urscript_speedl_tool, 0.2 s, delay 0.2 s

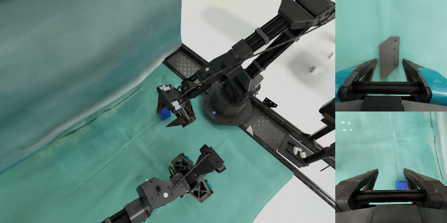R -16 582 278, -60 76 -27, -57 -16 81, 56. L 102 675 105, 35 90 27, 59 1 -81, 56. Camera 689, 0 89 47, 100 0 0

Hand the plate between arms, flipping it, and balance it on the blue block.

speedl(in_tool([0.000, 0.000, 0.000, 0.00, 0.00, 0.00]), a=5) # right
rq_move(0) # right
speedl(in_tool([-0.005, 0.002, 0.006, -0.02, -0.01, 0.02]), a=5) # left
rq_move(1) # left
